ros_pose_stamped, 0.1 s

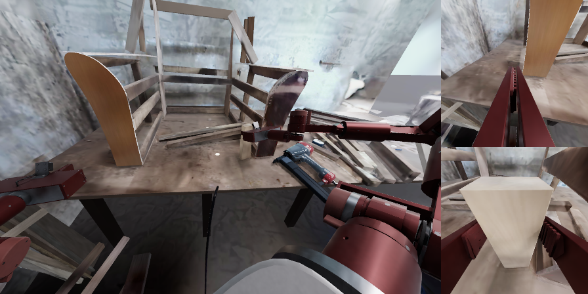R 556 -574 176, 92 -17 -36, -17 -98 4, 53. L 657 153 172, 91 -32 -25, -33 -95 0, 0. Base. Head -36 33. Camera 86 -31 508, 67 -52 -53, -58 -81 6
right_pose: {position: {x: 0.5564, y: -0.5739, z: 0.1759}, orientation: {x: 0.823, y: -0.060, z: 0.561, w: 0.064}}
right_gripper: {position: 0.0525}
left_pose: {position: {x: 0.6575, y: 0.1529, z: 0.1721}, orientation: {x: 0.781, y: -0.129, z: 0.602, w: 0.103}}
left_gripper: {position: 0.0000}
base: {forward: 0.0000, left: 0.0000, turn_left: 0.000}
head: {pan: -0.628, tilt: 0.575}

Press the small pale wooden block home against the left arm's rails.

right_pose: {position: {x: 0.5562, y: -0.5741, z: 0.1760}, orientation: {x: 0.823, y: -0.061, z: 0.561, w: 0.064}}
right_gripper: {position: 0.0117}
left_pose: {position: {x: 0.6576, y: 0.1529, z: 0.1720}, orientation: {x: 0.781, y: -0.129, z: 0.603, w: 0.102}}
